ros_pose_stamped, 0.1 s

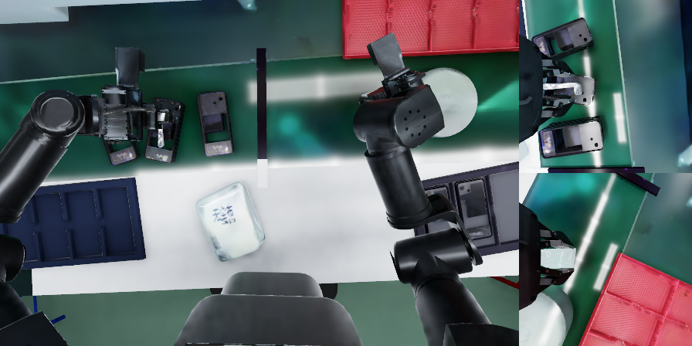R 387 -246 45, 16 8 -98, 43 -90 -1, 41. L 341 278 74, 5 -1 -100, -5 -100 0, 46. Camera 276 -8 861, -9 5 -99, 0 -100 -5
right_pose: {position: {x: 0.3874, y: -0.2463, z: 0.0454}, orientation: {x: -0.972, y: -0.219, z: -0.085, w: 0.022}}
right_gripper: {position: 0.0408}
left_pose: {position: {x: 0.3411, y: 0.2780, z: 0.0740}, orientation: {x: 0.999, y: -0.025, z: 0.027, w: 0.003}}
left_gripper: {position: 0.0457}

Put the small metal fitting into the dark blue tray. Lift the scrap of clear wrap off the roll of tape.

right_pose: {position: {x: 0.3874, y: -0.2463, z: 0.0454}, orientation: {x: -0.972, y: -0.219, z: -0.086, w: 0.023}}
right_gripper: {position: 0.0298}
left_pose: {position: {x: 0.3446, y: 0.2765, z: 0.0680}, orientation: {x: 1.000, y: -0.021, z: 0.018, w: 0.003}}
left_gripper: {position: 0.0466}
